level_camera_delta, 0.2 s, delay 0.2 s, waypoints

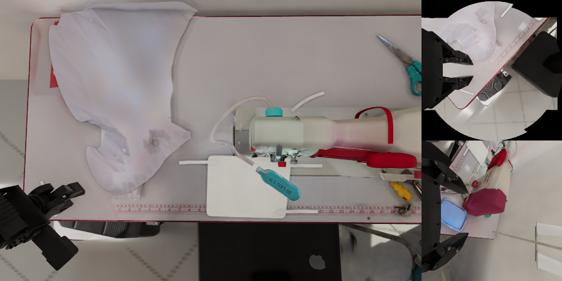R 635 646 -43, -31 59 74, 93 2 37, 108. L -352 788 -75, 6 100 6, -74 9 -67, 36. Camera 850, -3 100 7, 100 3 0

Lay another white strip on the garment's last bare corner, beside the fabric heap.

L474501497499507502501
